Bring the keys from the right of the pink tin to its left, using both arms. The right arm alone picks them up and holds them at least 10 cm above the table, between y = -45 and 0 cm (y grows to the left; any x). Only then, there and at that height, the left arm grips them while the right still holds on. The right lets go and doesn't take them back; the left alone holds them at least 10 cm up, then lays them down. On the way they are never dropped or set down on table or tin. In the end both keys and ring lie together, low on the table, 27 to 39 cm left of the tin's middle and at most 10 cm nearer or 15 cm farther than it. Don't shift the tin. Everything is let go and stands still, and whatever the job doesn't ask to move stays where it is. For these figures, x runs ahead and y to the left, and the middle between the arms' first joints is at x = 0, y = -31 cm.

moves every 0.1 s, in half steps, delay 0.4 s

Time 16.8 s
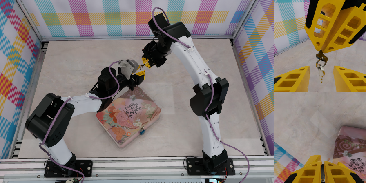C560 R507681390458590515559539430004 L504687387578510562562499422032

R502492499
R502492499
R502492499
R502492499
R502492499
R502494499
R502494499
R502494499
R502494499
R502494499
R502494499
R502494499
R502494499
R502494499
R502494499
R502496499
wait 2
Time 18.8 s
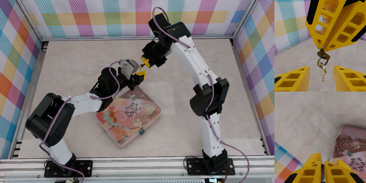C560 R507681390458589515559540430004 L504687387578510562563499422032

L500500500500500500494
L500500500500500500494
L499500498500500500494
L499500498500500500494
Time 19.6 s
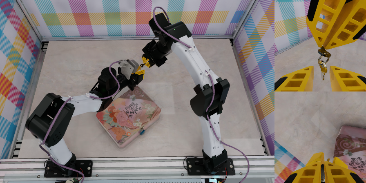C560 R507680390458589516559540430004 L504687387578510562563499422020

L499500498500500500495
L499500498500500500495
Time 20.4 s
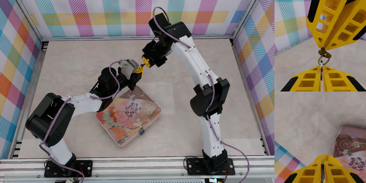C560 R507680390458589515559540430004 L504687387578510562563499422001

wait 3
R500502500500500500516
R500500500500500500516
R500500500500500500510
R498496501
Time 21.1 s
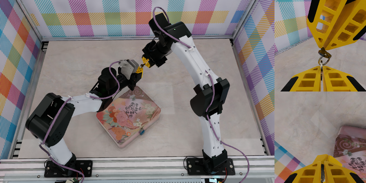C560 R507680390458589515559540430004 L504687387578510562563499422001

R498496501
R498496501
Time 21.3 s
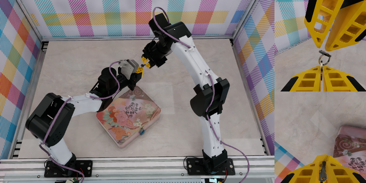C560 R507681390458590515559540430014 L504687387578510562563499422001

R508494506500500500511 L481500487
R516490510500500500511 L464498475
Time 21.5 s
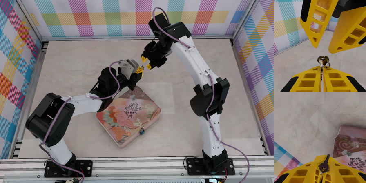C560 R508681390458590515559539430019 L504687387578510562563499422001

R523488512503500500506 L440496461498498501500
R529494513 L420488450498496501500
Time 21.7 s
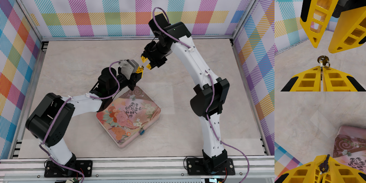C560 R508681390458590515559539430019 L504687387578510562563499422001

R530504511 L419474458
R530502509 L416476461493492504500
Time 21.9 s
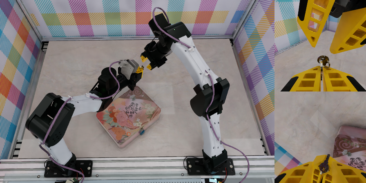C560 R508680390458589515559540430026 L504688387578511562563499422001

R531500503 L417490459481488508500
R528500500 L422504458475488510500
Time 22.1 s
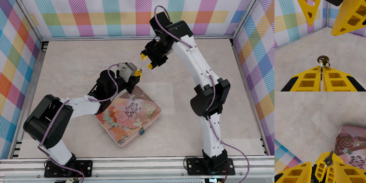C560 R508678390457589516559541430029 L501690384577513563563498423001

R532500497 L414514459470484511500
R532496497 L407532462465480514500
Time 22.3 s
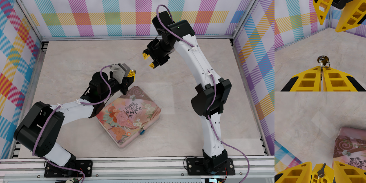C560 R510679391458589516558541430029 L494686382575512565566498425001

R529494497 L411540464463482515500
R529494497 L408540464461480516500
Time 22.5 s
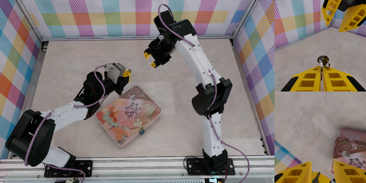C560 R512679392458589516558541430029 L489683380573515567568497427001

R532496495 L405540464461478516500
R530498496 L414530467465480514500
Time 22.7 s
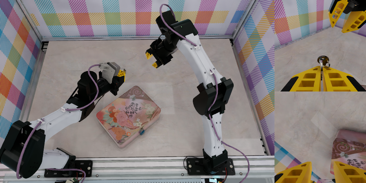C560 R514679391458589516558540429029 L483681378570519569571495430001

R530496499 L411516470469478513500
R530496499 L409506471470478511500
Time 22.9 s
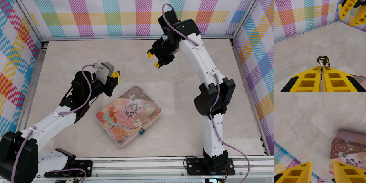C560 R515678391458589516558540429029 L477682376566526571575492434001

R526498497 L416504473473480512500
R527498496 L415506469473482512500
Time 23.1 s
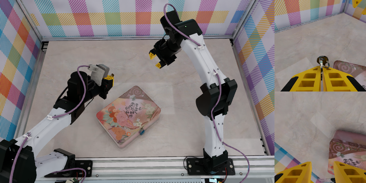C560 R517678391458589515559540429029 L470685374560536571578489439001

R526496497 L414512467472482513500
R524496501 L419512468475484513500
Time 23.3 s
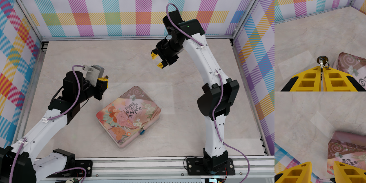C560 R519678390458589515558540429029 L464687373555543571582486445001

R518496503 L421512467475486513500
R513498503 L420514465473486514500
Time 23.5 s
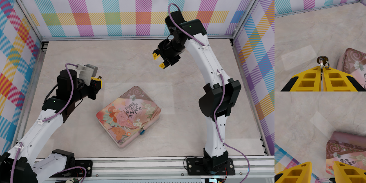C560 R521678390458590515559539429029 L457687372549549572586484452001

R507500502 L426514467476488512500
R507500502 L428524469473488512500
